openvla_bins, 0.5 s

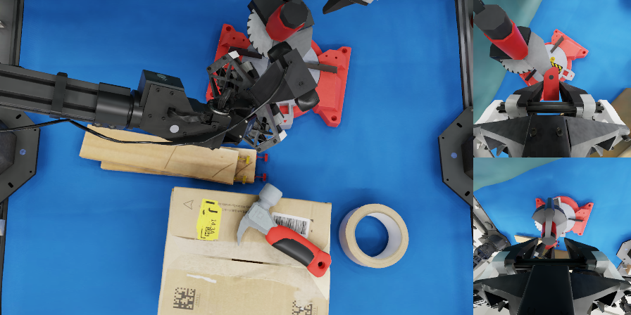R 102 -229 610, -27 27 92, 95 20 22, 62. L 43 -108 700, 35 -34 87, 53 84 11, 32. Camera 784, 1 -23 -97

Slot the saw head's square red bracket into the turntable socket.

128 128 129 128 128 128 238 128 129 133 128 128 128 55
